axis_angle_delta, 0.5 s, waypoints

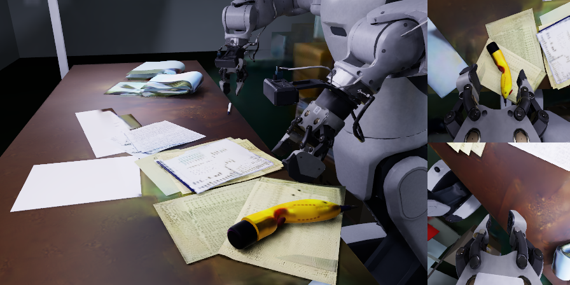R 292 -309 105, 16 26 -95, 81 -59 -3, 35. L 351 300 152, 58 -3 -81, -5 -100 0, 79. Camera 585 811 433, -19 -90 -40, -98 20 0

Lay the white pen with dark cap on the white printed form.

right position: -2.8 -14.6 0.2; rotation: 0.48 -0.51 0.71 9.8; gripper: 3.6
left position: 0.0 0.0 0.0; rotation: 0.35 -0.68 0.65 0.1; gripper: 8.0
